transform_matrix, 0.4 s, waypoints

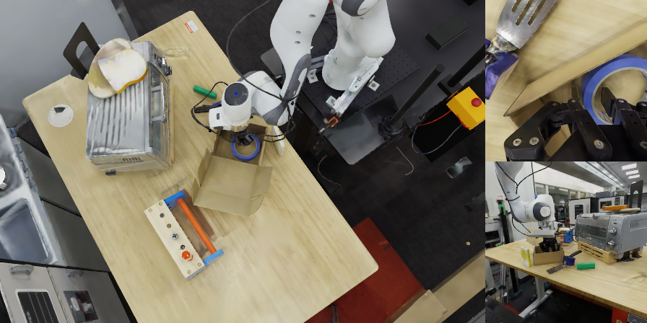R 487 2 23, 0 0 -100, -23 97 0, 32. Camera 776 453 1414, -18 -25 -95, -82 57 0
matrix: -0.974 -0.226 0.003 0.487 -0.226 0.974 0.004 0.002 -0.004 0.003 -1.000 0.023; gripper: 0.032

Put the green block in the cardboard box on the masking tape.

matrix: -0.991 -0.134 0.002 0.490 -0.134 0.991 0.006 -0.006 -0.003 0.006 -1.000 0.087
